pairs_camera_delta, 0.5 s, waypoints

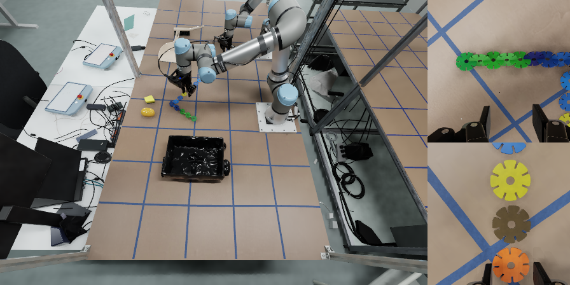R 105 -753 1543, -4 48 88, -81 -53 25, 43. L -165 -303 1116, -4 48 88, -81 -53 25, 44. Camera 1018, 5 -48 -88

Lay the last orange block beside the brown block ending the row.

R: position x=+1 y=-18 z=-32 rotation rx=+0.0 ry=-0.2 rz=+0.0 grip=-1 | L: position x=+0 y=+0 z=+0 grip=-1
